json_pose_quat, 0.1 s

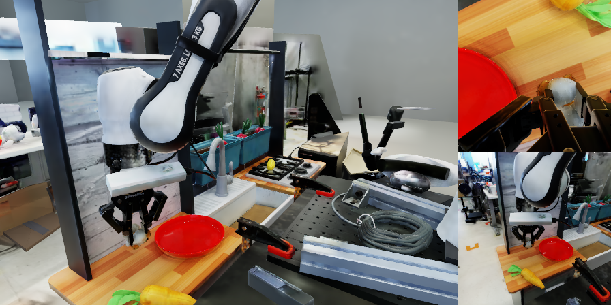R 575 206 90, 1 0 -100, 33 94 0, 26. Camera 107 522 440, 56 -78 -29, -81 -58 0
{"arm": {"position": [0.575, 0.206, 0.090], "rotation": [0.003, 0.168, 0.986, -0.001], "gripper": 0.026}}

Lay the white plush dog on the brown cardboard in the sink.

{"arm": {"position": [0.571, 0.205, 0.100], "rotation": [-0.002, 0.164, 0.987, -0.001], "gripper": 0.000}}
